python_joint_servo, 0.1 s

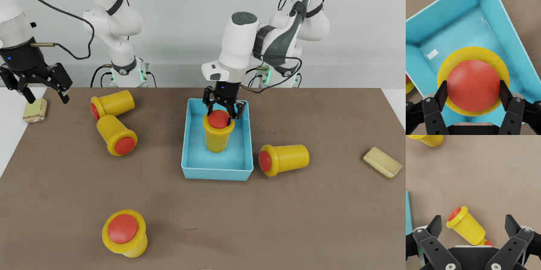R joints -2 4 0 -84 3 96 3, 611 -406 371, 14 6 -99, -6 -100 -7, 88. L joints -23 1 -18 -121 2 137 -6, 491 43 162, 21 -15 -97, -54 -84 1, 76. Camera 1077 -23 868, -59 1 -81, 0 100 1
right.servo_j([-0.043, 0.078, -0.002, -1.462, 0.047, 1.675, 0.046])
right.gripper.move(0.088)
left.servo_j([-0.403, 0.020, -0.312, -2.116, 0.042, 2.399, -0.104])
left.gripper.move(0.076)

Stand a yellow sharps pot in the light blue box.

left.servo_j([-0.403, 0.020, -0.312, -2.116, 0.042, 2.398, -0.104])
left.gripper.move(0.040)
